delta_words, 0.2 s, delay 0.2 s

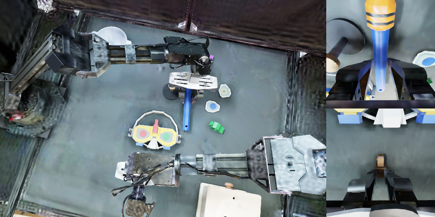R -51 708 -25, 2 99 -15, 99 -3 -13, 11. L 92 702 226, -5 96 -26, 100 2 -9, 21. Camera 727, 1 96 27, 100 -1 0

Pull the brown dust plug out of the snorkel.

R left 4 tipleft 1 close 11 L right 3 up 14 near 9 tipnear 1 cw 1 tipright 1 close 21
